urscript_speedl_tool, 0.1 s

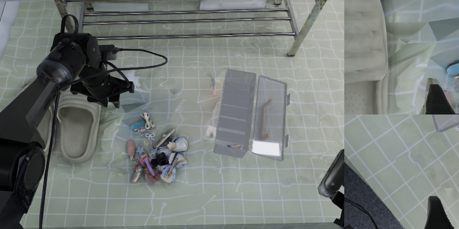R 319 600 146, -13 91 39, 56 -26 79, 30. L -150 662 371, 11 99 5, 99 -11 -3, 26. Camera 761, 0 89 45, 100 0 0

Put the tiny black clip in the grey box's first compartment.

speedl(in_tool([0.000, 0.000, 0.000, 0.00, 0.00, 0.00]), a=5) # right
rq_move(178) # right
speedl(in_tool([-0.033, -0.137, -0.017, 0.09, -0.03, -0.08]), a=5) # left
rq_move(188) # left
